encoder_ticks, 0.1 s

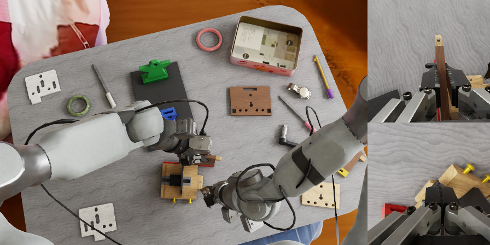R joints -151 -56 68 128 -52 -18 -41, 299 -41 54, 33 33 -88, -30 92 24, 0. L joints 148 67 -85 -94 -58 15 34, 371 -73 108, -17 -47 -87, -95 31 2, 9. Camera 106 63 1254, 31 -9 -95, -26 -97 0
333,1411,2825,3501,1458,1845,1579,0,3728,2806,1083,977,1393,2214,2435,9

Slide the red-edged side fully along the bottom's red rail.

331,1411,2823,3498,1460,1847,1579,0,3727,2796,1088,978,1398,2207,2437,1
